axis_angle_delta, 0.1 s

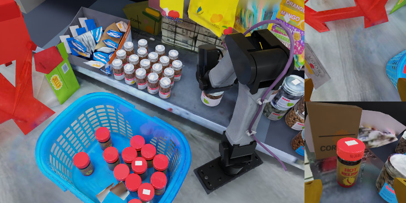R 284 -541 106, 9 -98 -18, -98 -13 18, 76. L 279 349 323, 50 -1 -87, -3 -100 -1, 93. Camera -119 20 735, 51 -26 -82, -45 -89 0

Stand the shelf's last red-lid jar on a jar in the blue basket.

right position: 1.4 -1.4 2.8; rotation: -0.28 -0.96 -0.06 8.2; gripper: 7.7
left gripper: 9.3
